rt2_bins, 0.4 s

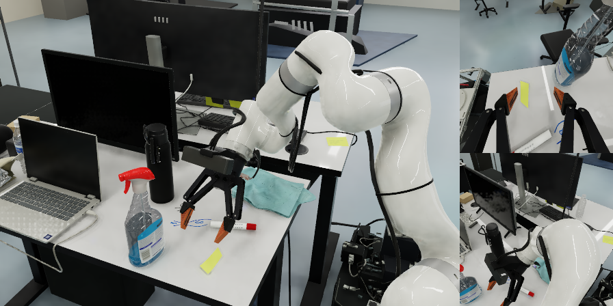R 561 -17 60, 3 73 -68, 100 -5 -1, 104. Camera 62 712 803, 43 -76 -49, -87 -49 0

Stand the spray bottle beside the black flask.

0 188 117 156 196 122 122 79
